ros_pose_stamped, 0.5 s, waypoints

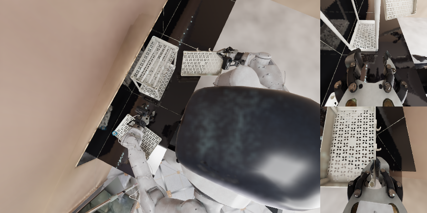R 22 -568 181, 91 -19 -38, 18 -63 75, 4. L 325 -108 124, -11 -94 -33, -99 10 3, 58. Camera 218 14 1062, 5 -15 -99, -95 -31 0
right_pose: {position: {x: 0.0217, y: -0.5676, z: 0.1810}, orientation: {x: 0.773, y: 0.302, z: 0.468, w: 0.303}}
right_gripper: {position: 0.0041}
left_pose: {position: {x: 0.3246, y: -0.1082, z: 0.1244}, orientation: {x: 0.554, y: -0.599, z: 0.377, w: 0.438}}
left_gripper: {position: 0.0577}

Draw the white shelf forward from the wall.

right_pose: {position: {x: 0.0219, y: -0.5675, z: 0.1813}, orientation: {x: 0.774, y: 0.302, z: 0.467, w: 0.303}}
right_gripper: {position: 0.0000}
left_pose: {position: {x: 0.3172, y: -0.1377, z: 0.1179}, orientation: {x: 0.528, y: -0.616, z: 0.369, w: 0.454}}
left_gripper: {position: 0.0568}
